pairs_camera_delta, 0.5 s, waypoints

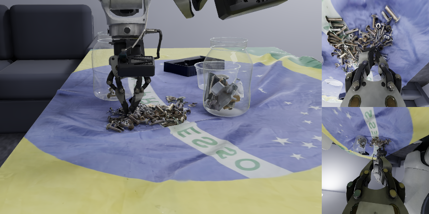R 37 -132 506, -1 58 82, -93 29 -21, 14. L -68 4 833, 2 99 12, -99 4 -10, 0. Camera 266, 0 -96 -29

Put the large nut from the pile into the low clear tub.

R: position x=+0 y=+0 z=+0 rotation rx=+0.1 ry=+0.1 rz=+0.0 grip=+1 | L: position x=-3 y=-19 z=-2 rotation rx=+2.5 ry=-0.3 rz=+0.4 grip=+13
